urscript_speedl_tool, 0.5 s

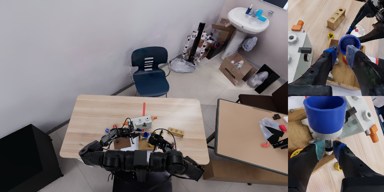R 61 1165 394, -50 62 60, 38 -47 80, 12. L -12 1101 405, 90 39 21, 25 -6 -97, 13. Camera 1321, 0 84 54, 100 -1 0

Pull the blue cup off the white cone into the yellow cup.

speedl(in_tool([0.000, 0.001, 0.001, 0.00, 0.00, -0.01]), a=5) # right
rq_move(255) # right
speedl(in_tool([-0.015, -0.003, 0.035, 0.00, 0.01, -0.02]), a=5) # left
rq_move(220) # left
